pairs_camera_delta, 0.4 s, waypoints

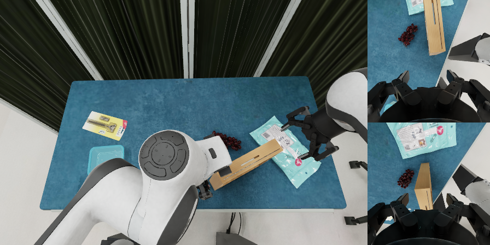R 326 61 603, -32 50 80, 36 85 -39, 85. L 45 141 574, 22 30 93, 36 86 -36, 85. Camera 867, -3 -40 -92

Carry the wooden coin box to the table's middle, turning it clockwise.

R: position x=+0 y=-11 z=+12 rotation rx=-1.8 ry=-6.0 rz=-2.7 | L: position x=+41 y=+8 z=+0 rotation rx=-0.3 ry=+0.5 rz=-5.0
